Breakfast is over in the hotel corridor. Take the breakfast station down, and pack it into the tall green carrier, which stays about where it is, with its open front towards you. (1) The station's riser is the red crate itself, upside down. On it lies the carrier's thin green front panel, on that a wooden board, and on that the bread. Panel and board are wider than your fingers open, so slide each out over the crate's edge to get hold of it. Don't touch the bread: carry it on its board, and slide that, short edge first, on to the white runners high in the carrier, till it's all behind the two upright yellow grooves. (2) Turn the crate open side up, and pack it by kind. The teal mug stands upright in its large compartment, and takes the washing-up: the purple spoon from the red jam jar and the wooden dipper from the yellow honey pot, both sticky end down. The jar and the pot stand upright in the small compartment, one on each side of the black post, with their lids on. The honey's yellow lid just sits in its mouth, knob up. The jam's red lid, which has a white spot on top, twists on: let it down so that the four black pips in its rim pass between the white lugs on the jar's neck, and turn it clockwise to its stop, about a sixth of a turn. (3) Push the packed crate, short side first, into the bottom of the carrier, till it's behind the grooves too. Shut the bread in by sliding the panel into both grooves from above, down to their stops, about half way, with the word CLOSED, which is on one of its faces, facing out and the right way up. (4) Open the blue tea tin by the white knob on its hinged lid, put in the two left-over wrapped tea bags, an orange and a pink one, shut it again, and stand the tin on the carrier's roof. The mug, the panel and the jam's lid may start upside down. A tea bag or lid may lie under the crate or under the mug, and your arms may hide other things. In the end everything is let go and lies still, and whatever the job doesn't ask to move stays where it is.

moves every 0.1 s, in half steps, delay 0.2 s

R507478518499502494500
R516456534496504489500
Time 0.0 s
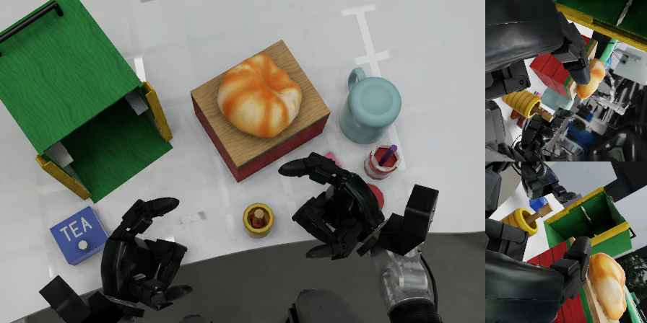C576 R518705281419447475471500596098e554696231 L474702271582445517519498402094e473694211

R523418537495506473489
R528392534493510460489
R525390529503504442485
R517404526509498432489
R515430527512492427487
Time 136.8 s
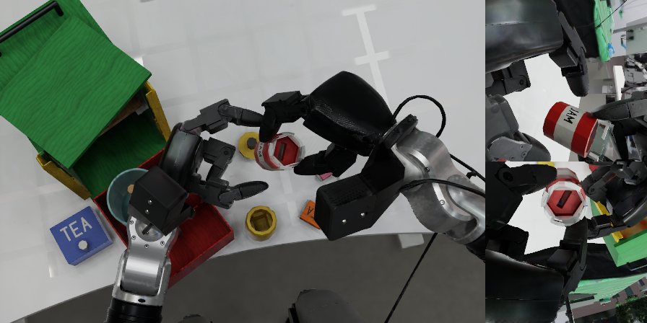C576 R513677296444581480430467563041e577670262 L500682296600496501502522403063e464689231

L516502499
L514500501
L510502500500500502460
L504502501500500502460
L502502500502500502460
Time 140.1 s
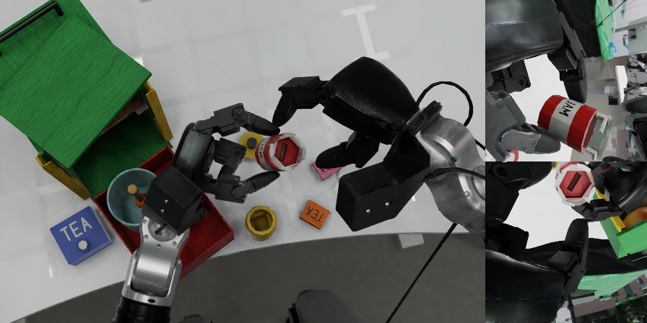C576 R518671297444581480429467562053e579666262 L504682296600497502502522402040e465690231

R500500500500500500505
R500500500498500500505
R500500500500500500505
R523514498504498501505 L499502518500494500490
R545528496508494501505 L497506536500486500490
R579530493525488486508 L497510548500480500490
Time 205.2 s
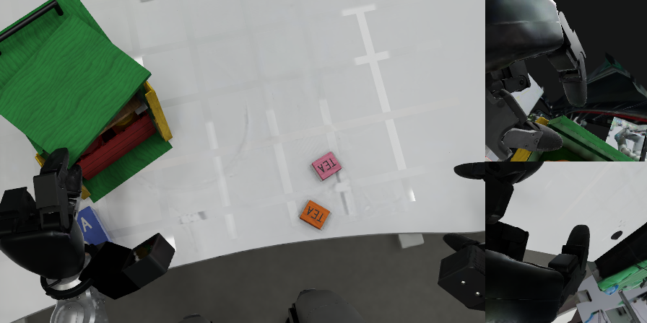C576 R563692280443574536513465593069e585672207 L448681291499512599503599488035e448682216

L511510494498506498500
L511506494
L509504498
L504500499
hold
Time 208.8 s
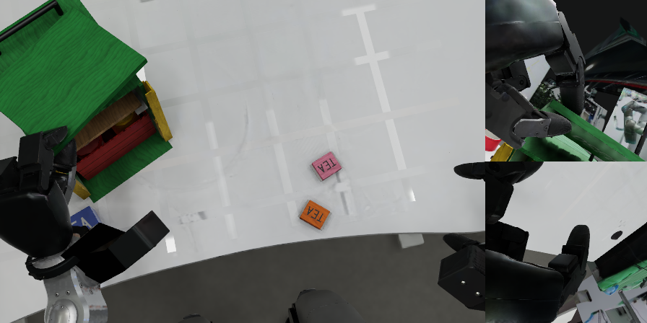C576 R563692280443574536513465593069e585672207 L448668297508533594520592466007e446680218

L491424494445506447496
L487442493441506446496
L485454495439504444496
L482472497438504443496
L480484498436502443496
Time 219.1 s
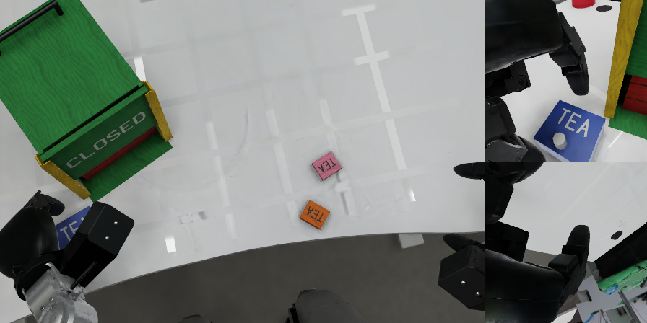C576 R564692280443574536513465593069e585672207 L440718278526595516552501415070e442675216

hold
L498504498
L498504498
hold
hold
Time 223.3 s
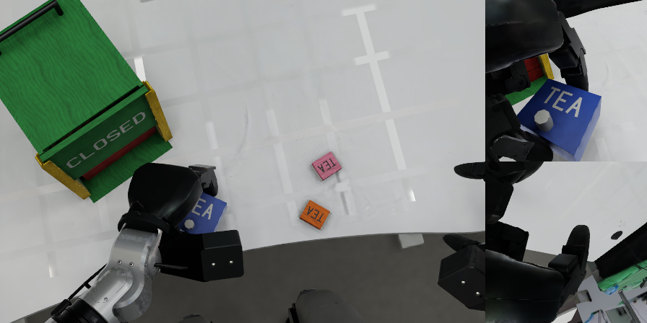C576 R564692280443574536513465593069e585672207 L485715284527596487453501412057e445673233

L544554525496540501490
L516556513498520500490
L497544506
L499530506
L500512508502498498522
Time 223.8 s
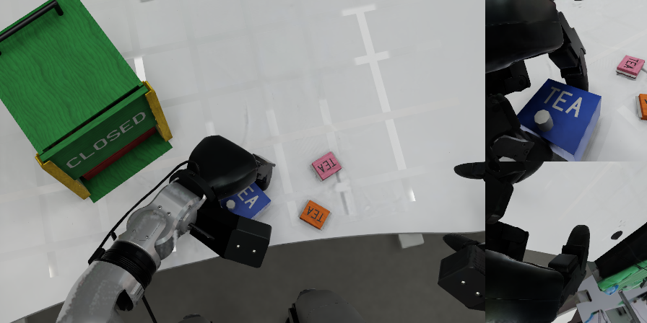C576 R564692280443574536513465593069e585672207 L497725290518596477425499434057e458675247

L502502509502498498522
L501500504500498498519
L501496504500498498512
L506494503501498496509
L506494503501498496507
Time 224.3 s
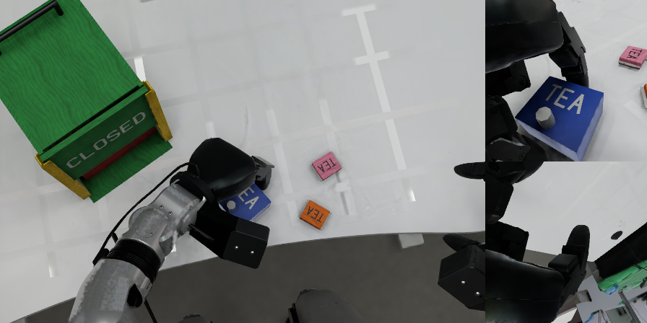C576 R564692280443574536513465593069e585672207 L497729290518596478424499435066e461676248

L505496505498498498506
L504496503498498498505
L502498502498500498505
L500498500500500500505
L502500500500500500505
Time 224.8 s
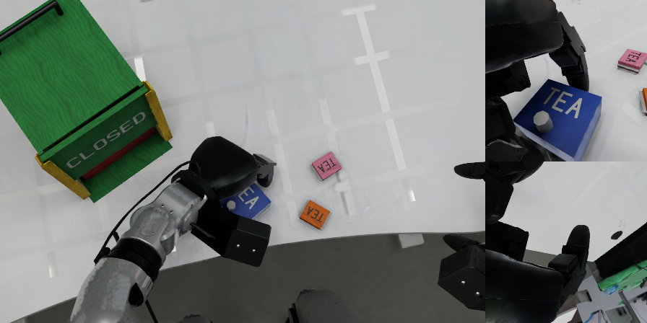C576 R564692280443574536513465593070e585672207 L497728291519596478425500434070e461676248

hold
hold
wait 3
L495478503
L490456508
L490438510498496491500
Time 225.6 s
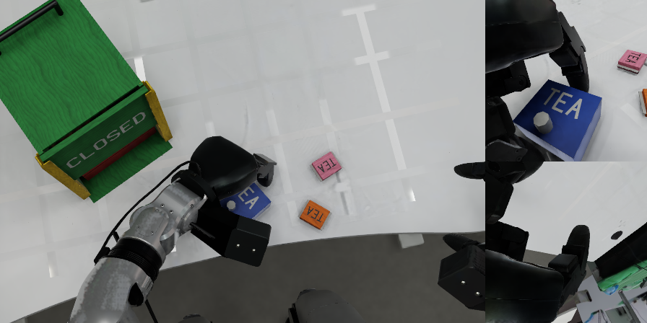C576 R564692280443574536513465593070e585672207 L497728291519596478425499434071e460676248

L494434511496490481500
L487452504488476465489
L484468499485464452489
L479486492480456445474
L475490493480454445478
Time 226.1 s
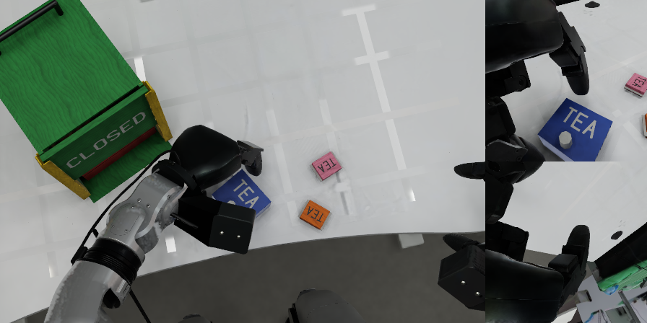C576 R564692280443574536513465593070e585672207 L494718292532592475432504427069e455674246

L472492495481450448472
L472494495481448450481
L477496494481446452488
L483498495480446453495
L492500499485454462500
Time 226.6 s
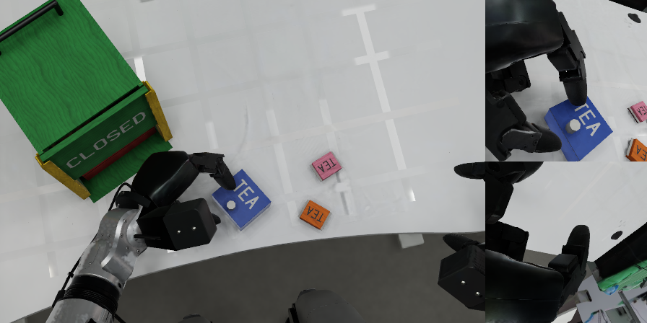C576 R564692280443574536513465593070e585672207 L488719289571568480465509407036e452679237

L500500500487462471500
L502498500493478482500
L502498500498490491500
hold
hold
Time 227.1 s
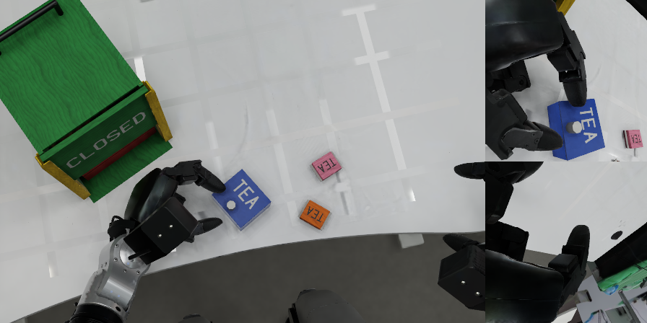C576 R564692280443574536513465593070e585672207 L487720288588548497494503400034e452683230

hold
hold
L513506498
L525512497
L529516497
L523520494
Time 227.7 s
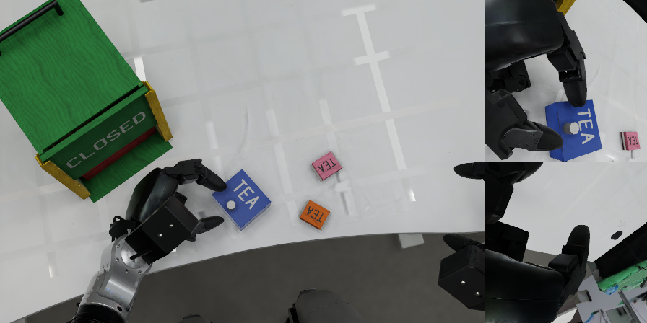C576 R564692280443574536513465593070e585672207 L488719289588547498496504400034e453683230

L511516494497502504467
L505508495499502504467
L501506496499502504478
L503504496500502502493
L501506496500502502493
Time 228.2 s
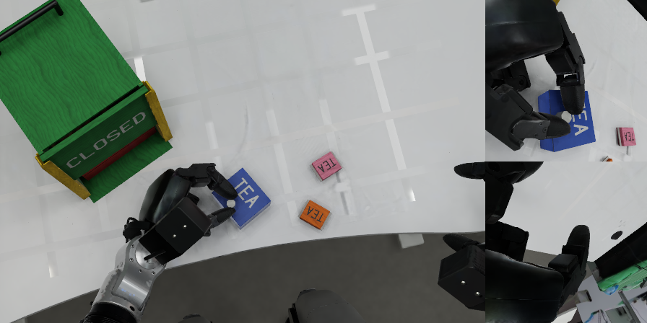C576 R564692280443574536513465593070e585672207 L491721289589546498497503400011e455684231

L501504496500502502493
L502498498489516514493
L502490502481532527493
L503486507474548538493
L505484507474554542493
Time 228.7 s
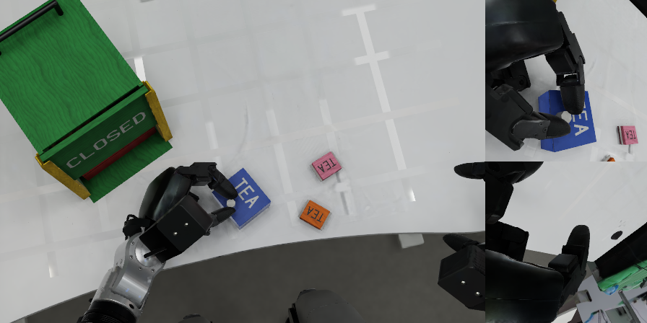C576 R564692280443574536513465593070e585672207 L491721289586550493491501400011e455683233

L507486507478558543493
L505488505482558543493
L506490503488560542493
L505490505492562543493
L507490503496564542493
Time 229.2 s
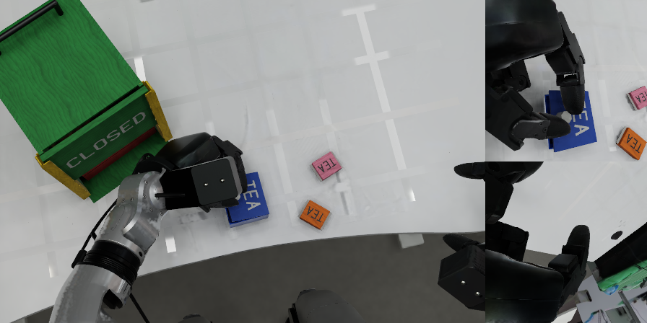C576 R564692280443574536513465593070e585672207 L494716292555569453454478414010e457674247

L504490503500562543493
L502492498504562542493
L503490496508562542493
L503492493513564541493
L504492491516564542493
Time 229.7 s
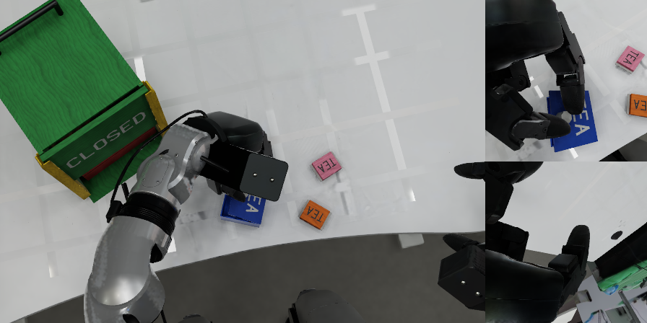C576 R564692280443574536513465593070e585672207 L498714292505579438428460443010e468667258

L506492489523562541493
L509492485527562540493
L507492483531560539493
L508494481536558537493
L504494476544552537493
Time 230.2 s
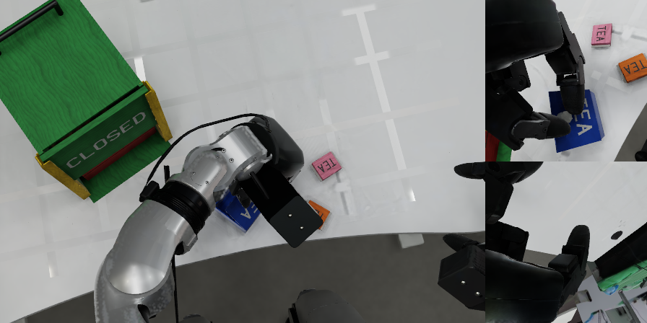C576 R564692280443574536513465593070e585672207 L501712289456581461422444472010e471662261

L505496474550546536493e487484502
L507500473558532538493e500496502
L510504471564520537493
L507506475563506532493
L506510477558502527493
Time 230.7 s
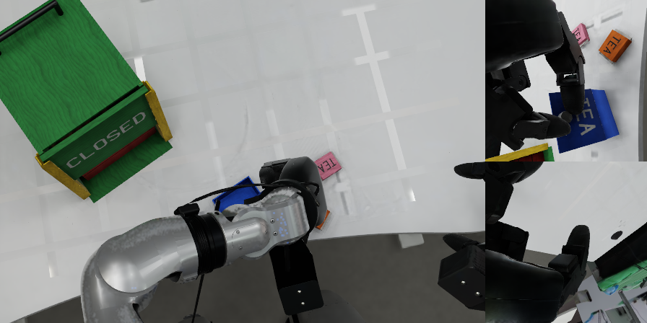C576 R564692280443574536513465593070e585672207 L502712282428569508431432476010e470660261

L501508486535498517524
L495506495517496507524
L492504500504496503519
L499498506504498499513
L501498506504498499509
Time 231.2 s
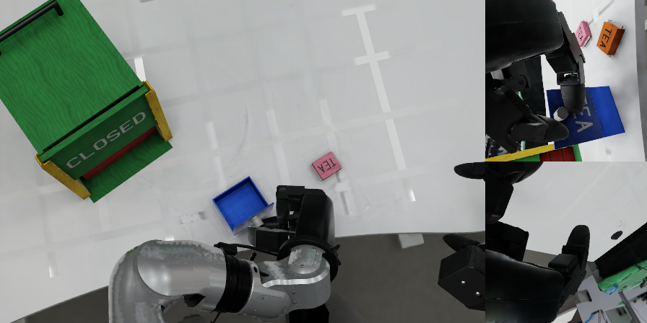C576 R564692280443574536513465593070e585672207 L504715278420552528440431459018e475665260

L501498506504498499507
L501498504502498500506
L502498502500500500506
L502498500500500500505
L502498500500500500505
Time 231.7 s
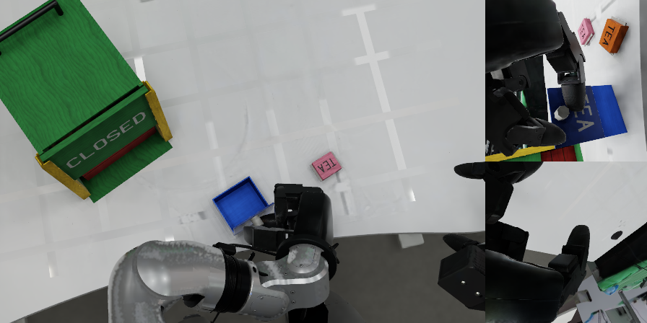C576 R564692280443574536513465593070e585672207 L503715279419552528441432457024e475665260

L502500500500500500505
L502500500500500500505
L500500500500500500505
L500500500500500500505
L500500500500500500505
L521490498500500500505
L539478497500500498505
L562484504498488477507
L571496512498474457507
L575510522497462440513
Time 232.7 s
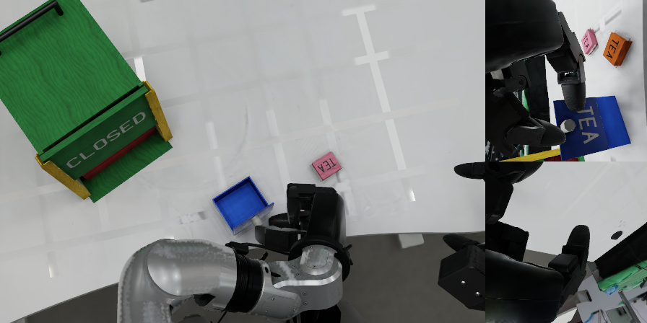C576 R564692280443574536513465593070e585672207 L508712278421553529439433457024e479665260

L578514527498460436512
L564520528498460436516
L552522526498460435514
L530526522498460435515
L521526518500462435512
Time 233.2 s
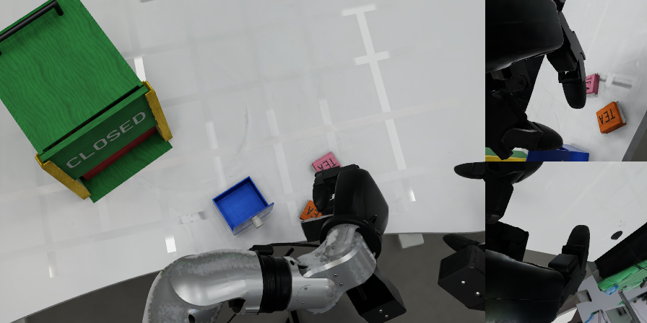C576 R564692280443574536513465593070e585672207 L524715282445583510429460441034e484672256

L504526513502464437509
L492526509502464437507
L489520504502470447506
L498514502502478456506
L504504501503490474505
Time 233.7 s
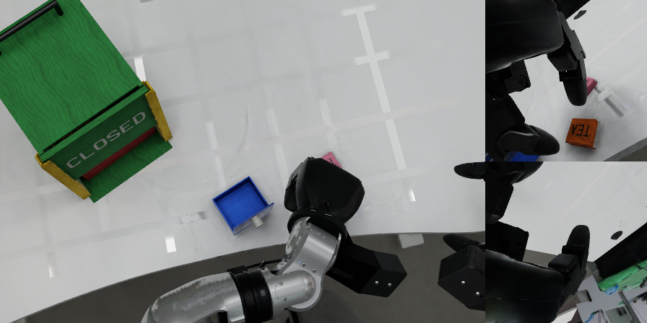C576 R564692280443574536513465593070e585672207 L524722285487599498439490421041e480682248

L506500499501498486505
L507498495499502496505
L508500491498504498505
L508500491500504498505
L510500492500504498505
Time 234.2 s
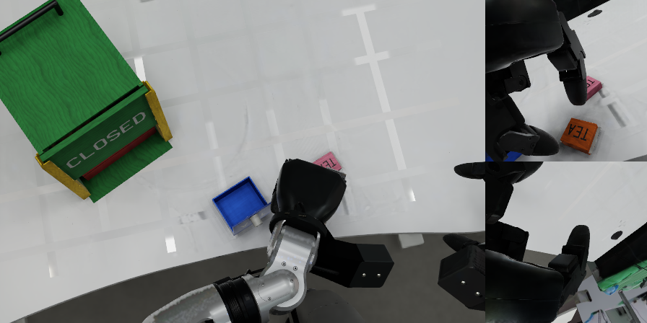C576 R564692280443574536513465593070e585672207 L523723286501600499445500416042e478685244

L507500493500504498505
L505500495500502500505
L505500497498502500505
L502500498500500500505
L502500500500500500505
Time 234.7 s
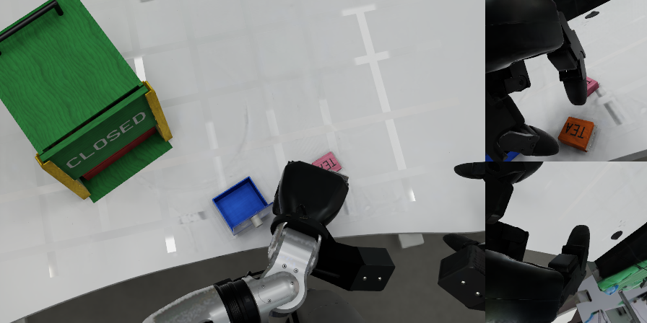C576 R564692280443574536513465593070e585672207 L524723285502600499444500417042e478685244

hold
hold
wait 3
L500512502
L501520504
L502524502
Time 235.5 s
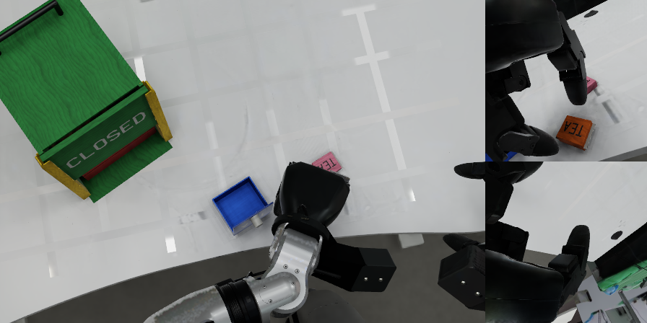C576 R564692280443574536513465593070e585672207 L524724285502600498444500417043e478685244

L500522500
L498520500
L498520498
L500514498
L500514498
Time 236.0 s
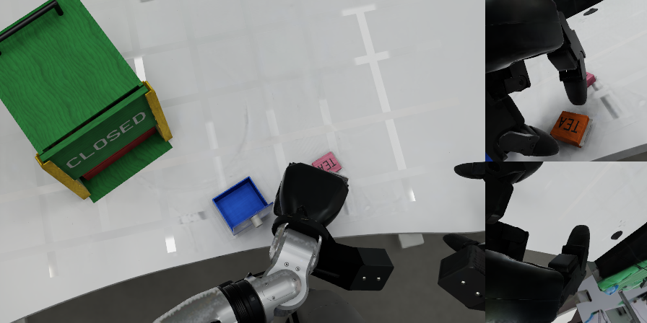C576 R564692280443574536513465593070e585672207 L525728286502600500444501417043e480686243

L500516498
L501516496
L501510496496500499460
L501504496498500500460
L500502498498500498466
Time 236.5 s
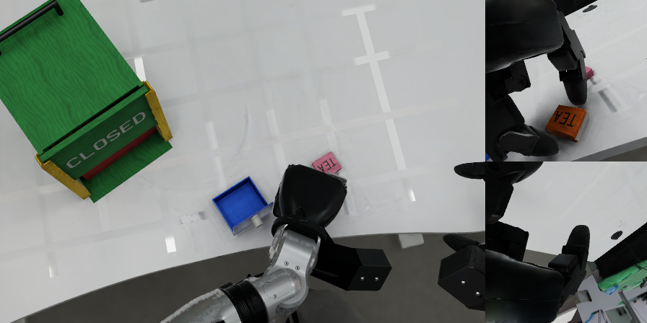C576 R564692280443574536513465593070e585672207 L524730286502600499444500417039e481686243

L500502498498500498475
L500502498498500498475
L498502498498500500475
hold
hold
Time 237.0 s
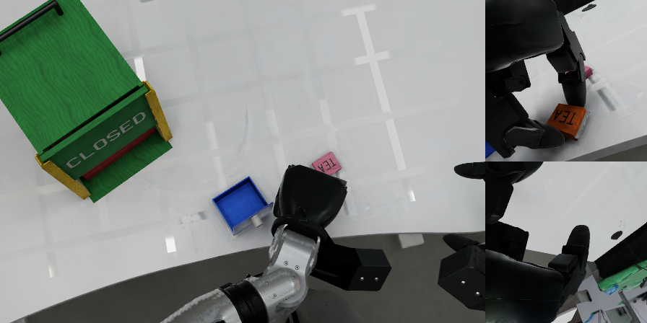C576 R564692280443574536513465593070e585672207 L525731286502600499444500417029e481686243

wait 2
L498482498
L500464498
L493432513500498500490
L488408528502496500490
L466400551500490498490
L453400564499486496490
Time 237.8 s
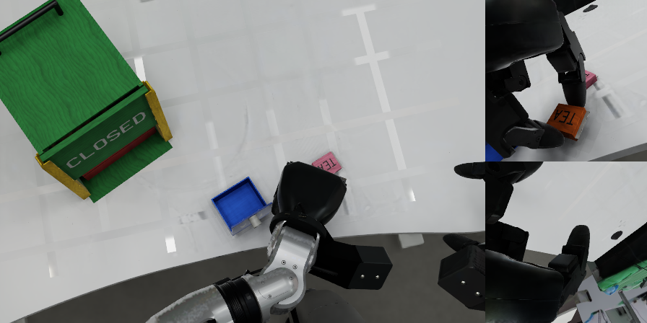C576 R564692280443574536513465593070e585672207 L523724286502600496444498417029e477684245

L437408574493490493490
L429414572490496488490
L421430550487520481490
L413442530486538475490
L432480483491560474490
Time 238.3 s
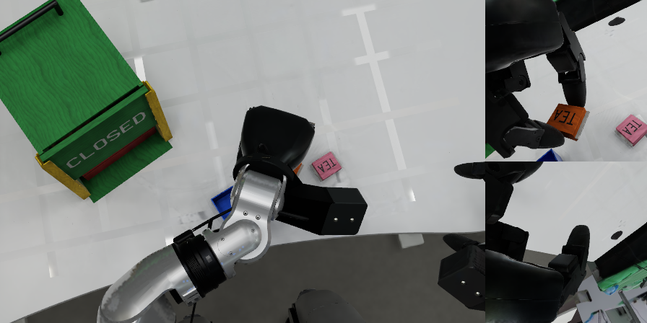C576 R564692280443574536513465593070e585672207 L510706300504600492448495415029e468675252

L459508449497572473490
L484550434500564478490
L496576436501550484490
L499582461500528490490
L497576485503514496490
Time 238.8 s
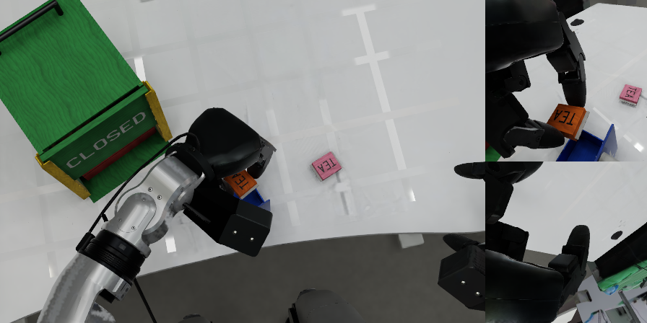C576 R564692280443574536513465593070e585672207 L497709292512597481418499443029e455671248

L493554503
L491538504
L491516506502496500514
L495504507500496498513
L495498507500496498511
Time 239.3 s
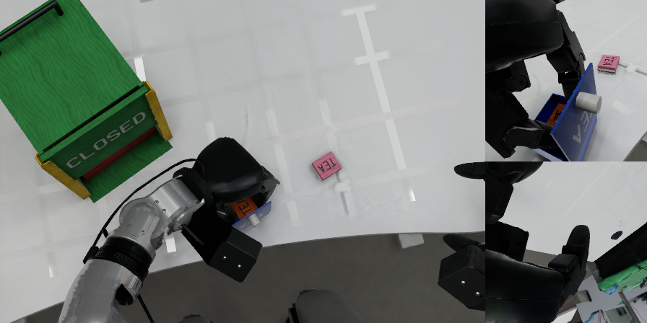C576 R564692280443574536513465593070e585672207 L497723288512597480412501452029e458675248

L494496509500498498507
L496494509502498498506
L496494509502498498505
L499494508502498498505
L499494506502498498505
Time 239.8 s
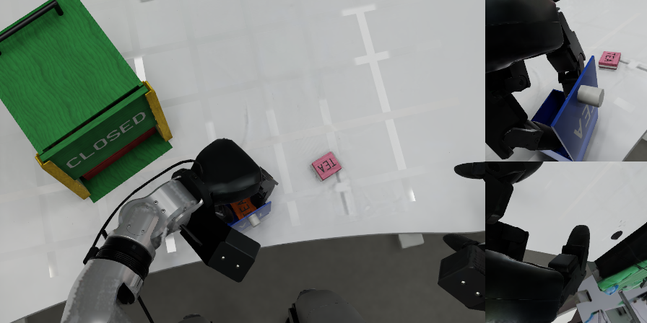C576 R564692280443574536513465593070e585672207 L497724288513597480412501452031e459675248

L499496506500498498505
L499496504500498498505
L502498502500498500505
L502498500500500500505
L500500498500500500505
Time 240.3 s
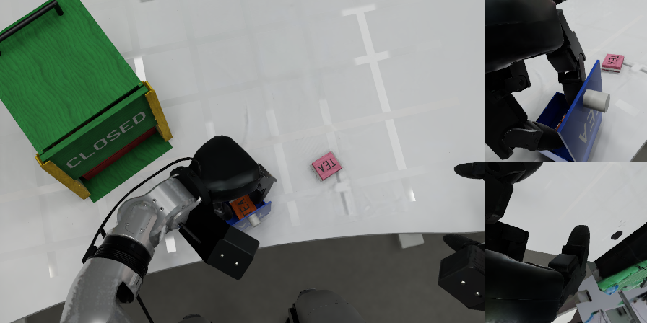C576 R564692280443574536513465593070e585672207 L497724289513597481413502451031e459675248

hold
hold
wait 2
R482516511499494494500 L498480502
R465532524496490487500 L495462505
R442554540491482472496 L486434508503484494500
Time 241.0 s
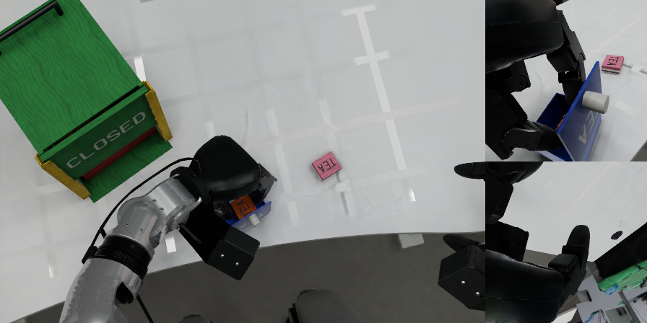C576 R563692280443574535512465593070e586672209 L497723289513597481413502451032e458675247

R428566547487476463500 L482416507507470487500
R419574552483470452487 L467414494510450480500
R418580547480468447488 L461422480513440474500
R420584546478466443483 L447434469515434472500
R425588543479466441488 L443438469520432471500
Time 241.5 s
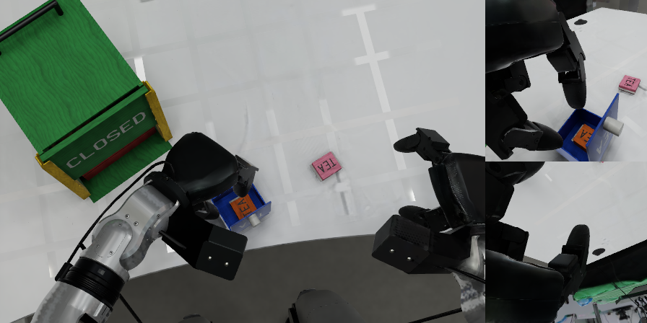C576 R549700291455586522488469594065e586677230 L490711287523596486425508434032e448673238

R433596540481466439492 L435444465520430471500
R440602535483466442500 L429446464521430474500
R465594526487472453500 L424448461521430474500
R483580517490478466500 L420450458521430475500
R500544510497488481500 L415450455521430475500
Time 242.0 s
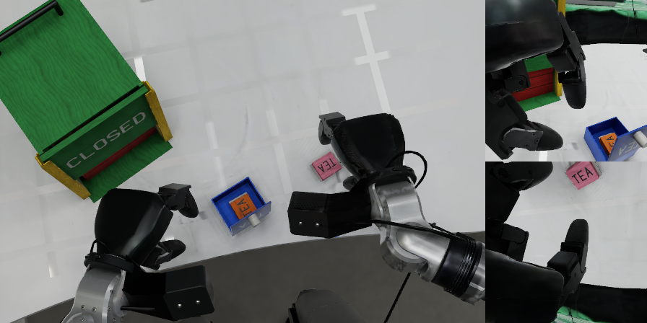C576 R532717301488599502455493589052e575680254 L476703276544589511472525407032e440671213

R498512512504494491500 L411448453521430477500
R497492514507498497500 L405446451520434479500
R495490513506498499500 L404444449520436481500e528446416
R495488513506498499500 L418446460519452485500e526454436
R495488513506498499500 L435452469514466490500
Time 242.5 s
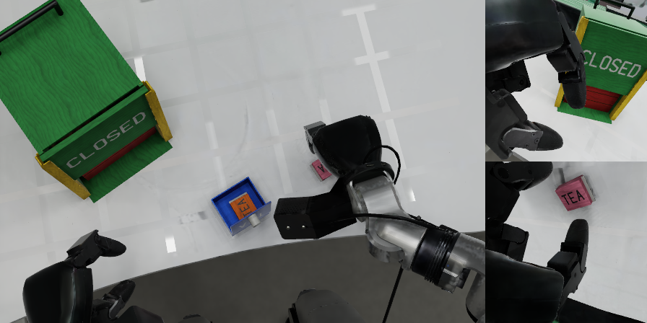C576 R532726302500600496449503586052e570681257 L458696263546578543529532410032e443663191

R496490509 L464466487511484496500
R497494506 L481484492504492501500
R497496504 L494498497
L497504495
L497506493
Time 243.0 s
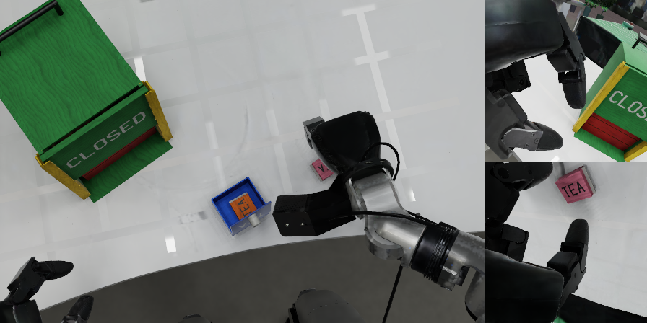C576 R532725303500600499448501585052e570681258 L448689258541571558548536421032e446657183

L497506493
L499504496
hold
hold
hold
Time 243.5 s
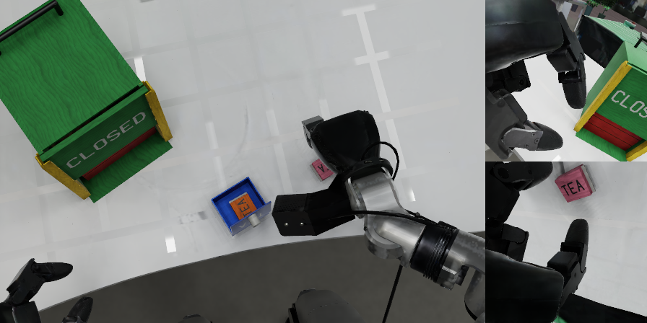C576 R531724303500600499448501585052e569681258 L448689258541571557549536420032e447657183

hold
R500512500
R500522502500502500500
R500526502
R502526498
R503524496
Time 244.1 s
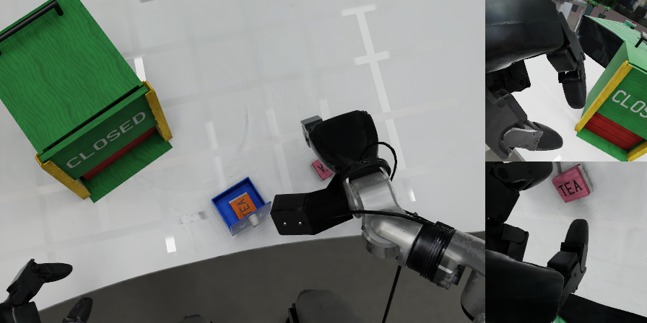C576 R531726304500600500448500586052e569681258 L448689257541572557549536420032e447657183

R501522496
R501518494
R501518494
R501520494
R501520494
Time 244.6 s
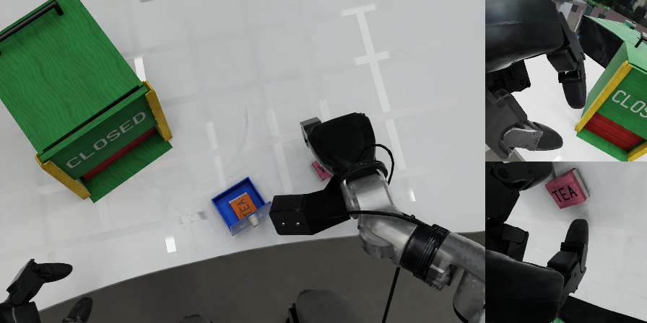C576 R531729304501600501449500586052e567683258 L448689257540572557549536420032e447657183

R503514493496502501460
R501508492496502501460
R501506494498502502460
R499506494498500502475
R499506494498500502475
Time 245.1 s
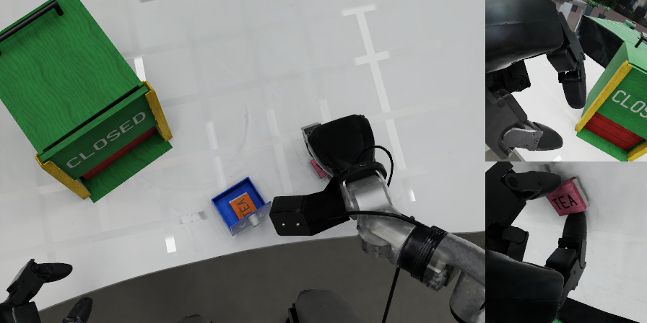C576 R531731304501600501449500586028e566683257 L448689257540572557549536420032e447657183

R499506494496500501475
R501504494
R501504494
R501504496
R501504496
R501504496
